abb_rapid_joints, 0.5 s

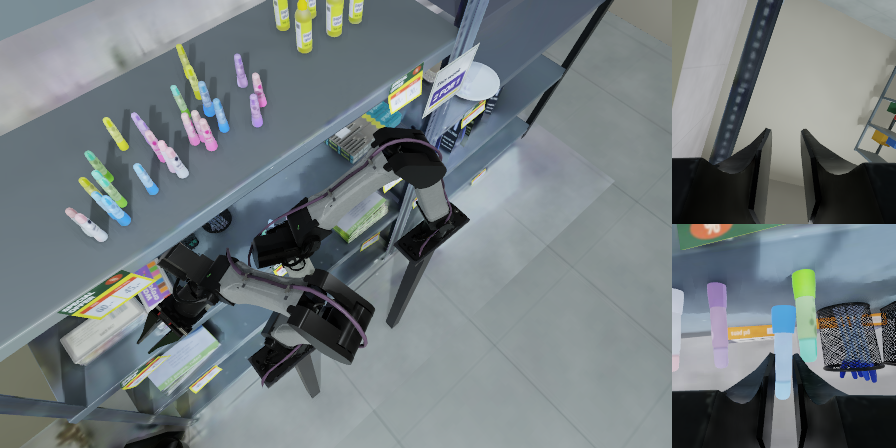R joints 72 111 73 -40 32 -105, 237 109 74, 56 1 -83, 9 99 8, 13. L joints 25 58 29 -24 -46 109, 152 459 151, 9 82 -56, -91 -16 -38, 24. Camera -228 296 967, 37 -31 -87, -64 -77 0
T_ROB_R: MoveAbsJ [71.7,110.8,73.0,-39.5,32.1,-105.5], vmax, fine, tool0;
T_ROB_R: g_MoveTo 13.4;
T_ROB_L: MoveAbsJ [24.7,57.6,29.0,-24.4,-45.5,109.1], vmax, fine, tool0;
T_ROB_L: g_MoveTo 23.6;

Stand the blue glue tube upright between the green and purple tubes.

T_ROB_R: MoveAbsJ [71.3,113.2,70.4,-38.4,33.9,-106.4], vmax, fine, tool0;
T_ROB_R: g_MoveTo 0.0;
T_ROB_L: g_MoveTo 23.0;
